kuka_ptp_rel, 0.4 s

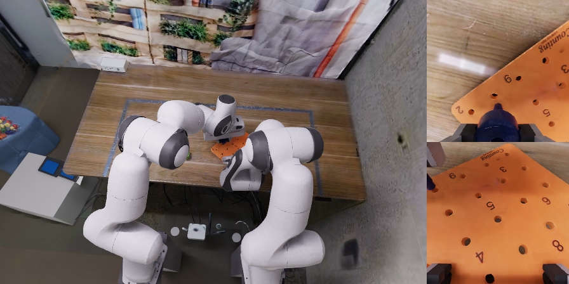R joints 6 35 8 -151 6 211 36, 452 -147 20, 42 10 -90, 24 -97 0, 78. L joints -17 37 -13 -109 4 137 -1, 515 -55 67, -17 -1 -99, 26 -97 -3, 33. Camera -104 -27 1222, 47 2 -88, 7 -100 2

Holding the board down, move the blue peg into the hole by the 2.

L: PTP_REL {A1 1.11, A2 -1.09, A3 0.02, A4 -2.62, A5 -0.66, A6 1.39, A7 1.44}
L: GRIP(27.8)
